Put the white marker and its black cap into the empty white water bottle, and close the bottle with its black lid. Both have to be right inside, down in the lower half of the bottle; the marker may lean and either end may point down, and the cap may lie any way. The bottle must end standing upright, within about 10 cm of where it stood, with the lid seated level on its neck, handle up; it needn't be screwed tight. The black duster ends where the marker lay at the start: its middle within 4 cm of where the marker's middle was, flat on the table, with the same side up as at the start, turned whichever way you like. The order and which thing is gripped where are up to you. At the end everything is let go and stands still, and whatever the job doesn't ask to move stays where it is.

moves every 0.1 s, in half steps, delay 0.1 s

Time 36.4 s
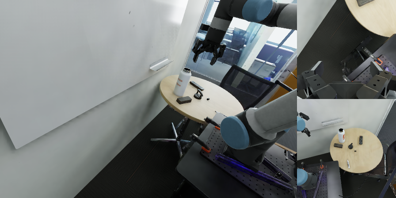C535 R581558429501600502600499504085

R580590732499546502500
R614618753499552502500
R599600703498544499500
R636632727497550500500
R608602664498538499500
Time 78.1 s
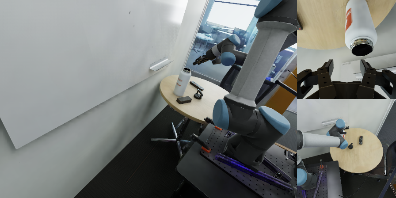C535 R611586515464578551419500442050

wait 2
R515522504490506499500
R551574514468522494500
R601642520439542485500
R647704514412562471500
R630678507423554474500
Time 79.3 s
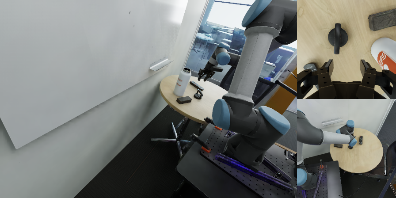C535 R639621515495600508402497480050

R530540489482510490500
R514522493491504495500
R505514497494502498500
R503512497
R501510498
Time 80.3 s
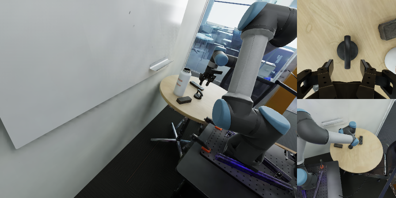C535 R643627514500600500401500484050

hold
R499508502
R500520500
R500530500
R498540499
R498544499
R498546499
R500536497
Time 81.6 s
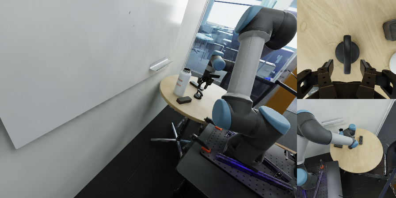C535 R643636514500600500401500484050

R500528497
R500526497
R500524497
R500522497
R498522496
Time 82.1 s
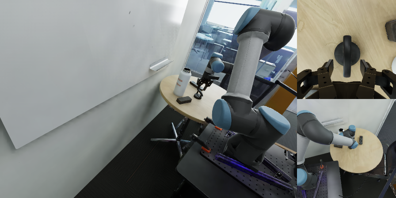C535 R643639514500600501401500483050

R498520496
R498520496
R498518496
R500516497
R500514497
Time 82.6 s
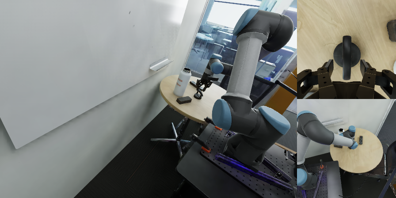C535 R643641514500600501401500483050

R501512496
R501512496
R501512496
R500512497
R500512497
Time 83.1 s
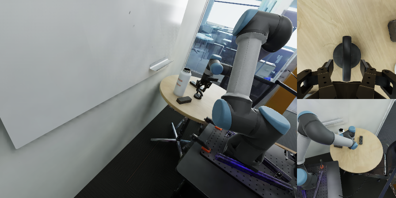C535 R643643514500600501401500483050

R500512497
R500512497
R500512497
R500512497
R500512497
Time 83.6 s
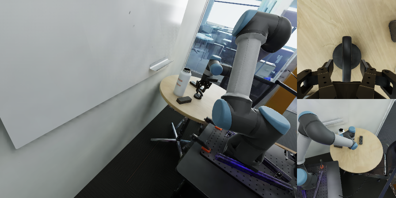C535 R643644514500600500401500483050

R500510497
R500508497
R501506496
R501504496
R500504497
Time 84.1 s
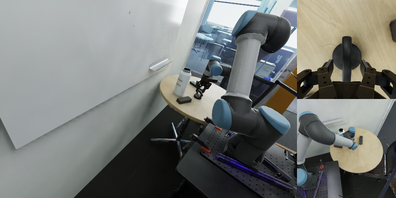C535 R643645514500600500401500483050

R500502497
hold
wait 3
R500500500500500500460
R500500500500500500460
R500500500500500500460
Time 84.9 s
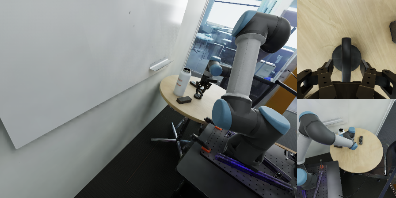C535 R642645514500600500401500483050

hold
R500500500500500500464
R500500500500500500479
R500500500500500500484
R500500500500500500484
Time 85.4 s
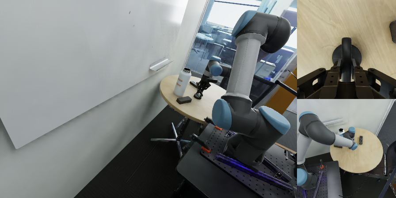C535 R642645514500600500401500483016

R500500500500500500484
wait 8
R499494504
R493482515497506500490
R484460531496512502490
R472430549492520504490
R459398565491528505490
R445366574488534505490
R433334577486540504490
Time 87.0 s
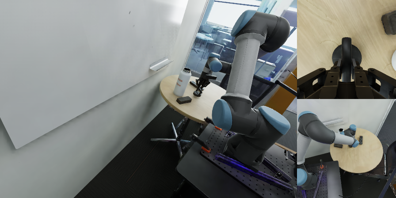C535 R639638519498600496400498492016

R423308573485544503490
R415290561483546501490
R409278546482548500490
R409276531482546500490
R412284515483542499490
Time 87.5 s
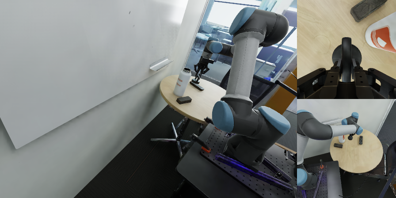C535 R627610529495599487401497516016

R419300503486538498490
R431330495488532498490
R448368493491524498490
R465410495496514499490
R480442496498508499490
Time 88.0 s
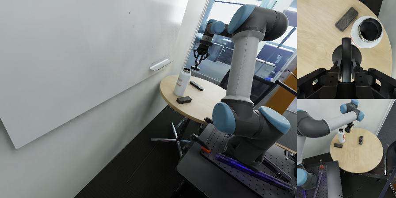C535 R617586529493598480406500533016

R488462498
R493474499
R494480500
R496482502
R496484502
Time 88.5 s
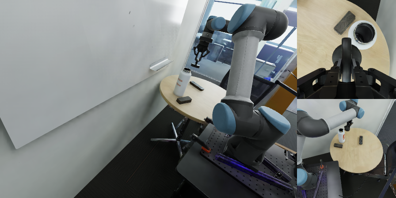C535 R616583528493598480406500535016

R499488502
R499494502
hold
hold
hold
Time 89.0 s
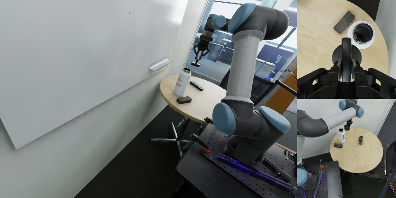C535 R616581529493598481406500535016

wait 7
R491506495496500502490
R479506490492500504490
R469508487488500505490
R462506486485500506490
R458506485482500506490
R456506484482500506490
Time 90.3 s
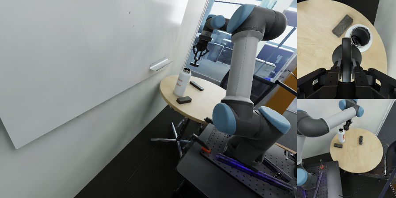C535 R613582527491597477406500535016

R456508484485500506490
R456508484485500506490
R456508484489500504490
R455508486493500502490
R463514482
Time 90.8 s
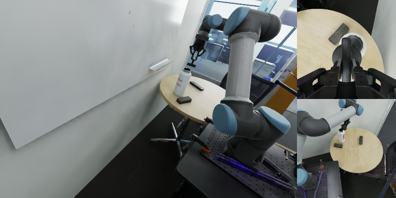C535 R606583525488594469406500535016

R471522478
R481520482
R487520484
R490516484
R492514485
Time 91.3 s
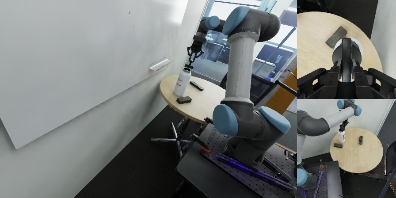C535 R602586522488594468406500535016

R493512484
R493506484
R493502481
R493498481
R491496482
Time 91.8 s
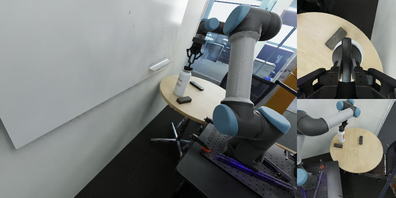C535 R601588520488594468406500535016

R493496481510500498490
R491496482518500494490
R493498484522500492490
R493498484526500491490
R493500484526500491490
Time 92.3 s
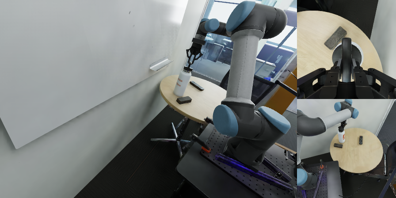C535 R600588518490596473406500535016

R494500485526500491490
R496498486523500491490
R496498486521500491490
R497500487521500491490
R496500489519500493490
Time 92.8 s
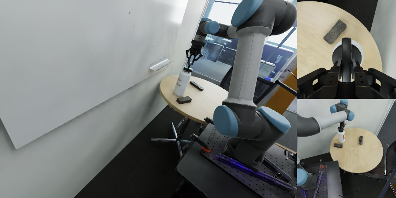C535 R600589516495599486406500535016

R496500489519500493490
R498498490515500494490
R496498492515500494490
R498500493514500493490
R498500493515500494490
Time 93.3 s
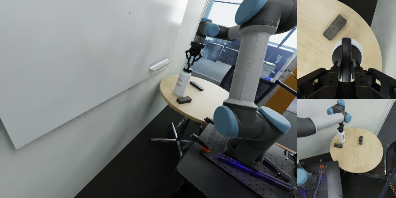C535 R599590515498600494406500535016

R500500494512500495490
R500500497508500496490
hold
R500500500
R502500501
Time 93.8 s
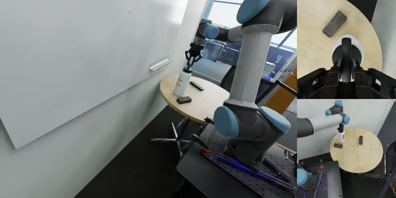C535 R599590515500600500406500535016

R502500501
R500502503
R500504503
R502504501
R502504501
R502504501
R502504501
R500504500
R500504500
hold
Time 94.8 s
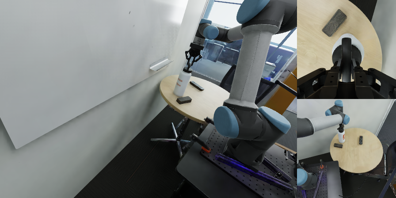C535 R599591515500600500406500535016

hold
hold
R500502500500500500540
R500502500500500500540
R500502500500500500540
R500502500500500500540
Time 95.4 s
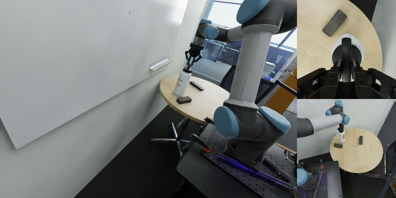C535 R599591515500600500406500535020

R500502500500500500540
R500502500500500500538
R500500500500500500523
R501500498500500500522
R501500498500500500514
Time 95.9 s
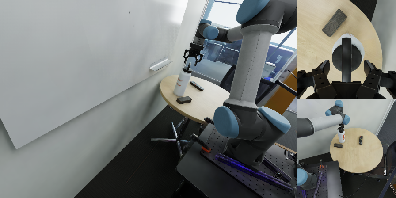C535 R599591515500600500406500535070

hold
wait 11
R497500497500504500500
R493506486501510496500
R487516468504522493500
R480526446505536488500
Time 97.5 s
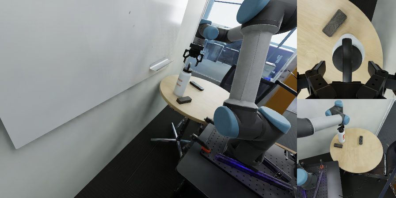C535 R599591514501600500407501537078

R472536424509548484500
R469542406513560482500
R469546391517568480500
R470548381520572480500
R474546376523574482500
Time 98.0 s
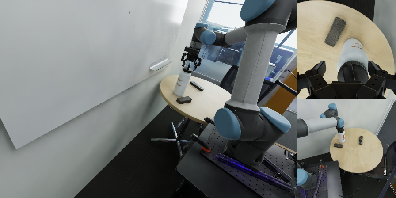C535 R595597502511599504422506562078

R478544377524572484500
R483538386524564487500
R487532403522554490500
R491524427518540491500
R494516451512526495500
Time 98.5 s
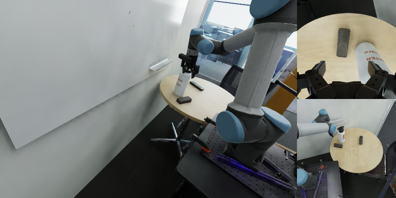C535 R593602486520597510445502584078

R496510471505516497500
R497506485504508498500
R498504493
R498502496
hold
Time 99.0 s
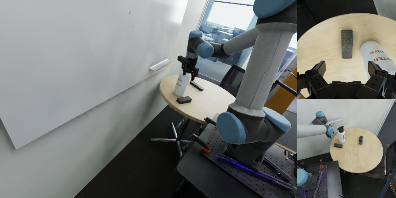C535 R593604482523597512453500588078

hold
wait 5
R502522507
R510578519
R521650528
R532712527
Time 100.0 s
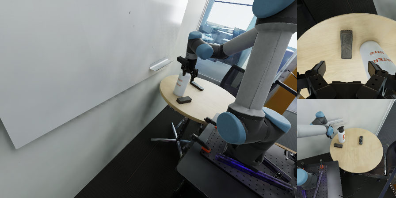C535 R593607482523596513453499588078

R540738518497498500500
R539712507
R530654499
R519598495
R511556496
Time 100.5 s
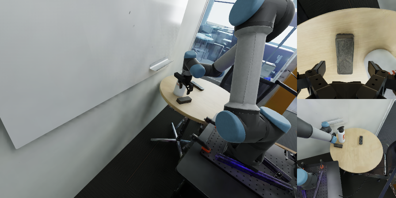C535 R597637485523596513452500588078

R505530497
R503516497
R501504498
hold
R500492500
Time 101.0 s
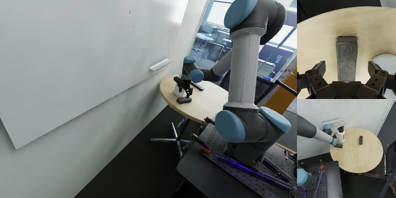C535 R598642485523597512452500588078

R499492502
R499490502
R499490502
R497490503
R497494503
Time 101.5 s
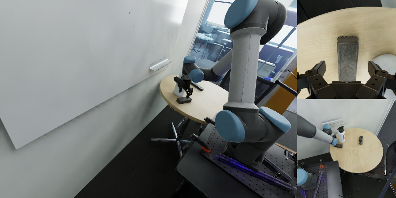C535 R598642484523597511452501588078

R497496503
hold
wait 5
R503512500
R504522501
R504524501
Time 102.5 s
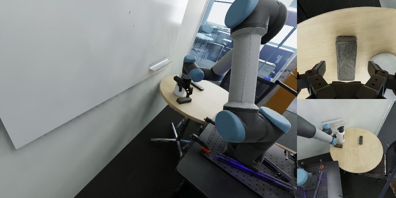C535 R598641485523597512452500588078

R507530501
R507532501
R507532501
R507532501
R508532499
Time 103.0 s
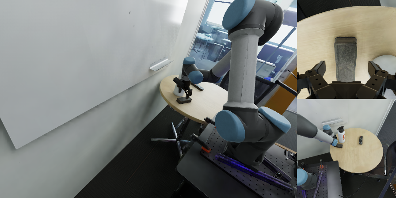C535 R598644486523597513452500588078

R508532499
R507530498
R507528498
R506526500
R506524500
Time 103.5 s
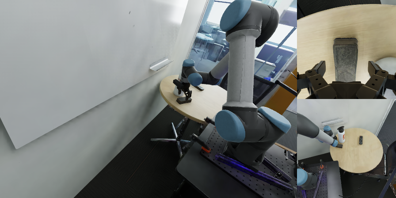C535 R599648486523597513452500588078

R506522500
R506520500
R504520498
R504518498
R505516497
